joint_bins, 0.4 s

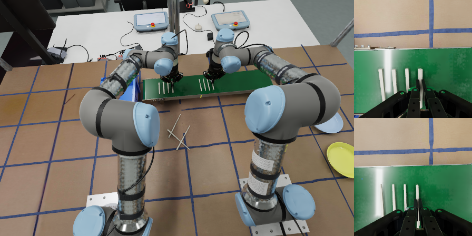R joints 92 -58 83 -117 -88 3, 681 -209 93, 0 0 -100, 0 -100 0, 5. L joints -107 -133 -66 -72 91 -17, 685 33 93, -1 0 -100, 0 -100 0, 7. Camera 9 54 946, 46 -3 -89, -10 -100 -2

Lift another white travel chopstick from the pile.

128 124 126 134 128 134 58 128 132 129 123 128 125 65
